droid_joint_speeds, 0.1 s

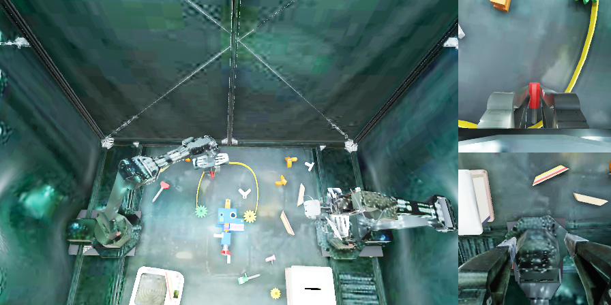R joints -3 -46 29 1 97 -1, -1 -322 285, 0 15 -99, 100 0 0, 50. L joints 39 33 -12 -13 76 -61, 250 75 49, -25 -3 -97, -20 98 2, 10. Camera -226 20 1231, 44 -2 -90, 1 -100 2

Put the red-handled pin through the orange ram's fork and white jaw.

[0.00, 0.06, -0.01, 0.00, 0.03, 0.00, 0.02, 0.00, 0.05, 0.04, -0.02, -0.09, -0.06, 1.00]
